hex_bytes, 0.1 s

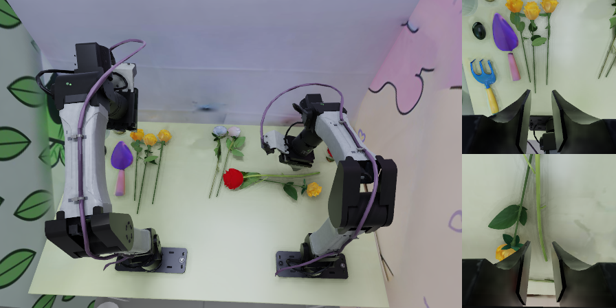R 201 774 431, -33 94 1, -1 -1 100, 26. L -260 590 438, -1 86 51, 100 3 -4, 26. Camera 870, 0 86 52, 100 0 0

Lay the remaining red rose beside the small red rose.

7FF8037F87FB806800B448028027FB800800800B43
